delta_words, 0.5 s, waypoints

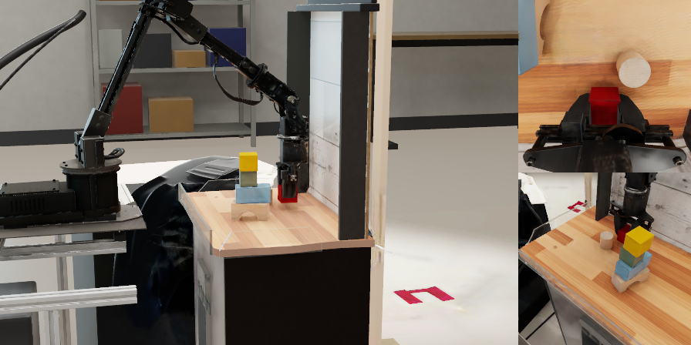R 49 323 1426, 0 100 -1, -18 0 98, 28. Camera 357, 0 20 98, 100 1 0

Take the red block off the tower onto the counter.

R right 4 down 10 near 1 ccw 1 close 28
